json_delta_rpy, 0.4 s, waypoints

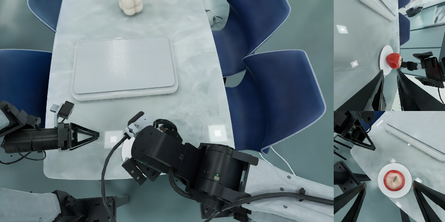R 153 30 148, 40 50 -77, 69 -71 -10, 98. L 206 180 90, 14 -90 -42, -8 -43 90, 30. Camera 52 -7 611, 39 -6 -92, -7 -100 4

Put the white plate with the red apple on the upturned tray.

{"right": {"position": {"x": 5.5, "y": -20.2, "z": -18.4}, "rotation": {"roll": -5.0, "pitch": -2.7, "yaw": -3.7}, "grip": 0.99}, "left": {"position": {"x": -28.0, "y": -3.8, "z": -14.7}, "rotation": {"roll": -0.3, "pitch": 7.3, "yaw": -2.8}, "grip": 0.30}}
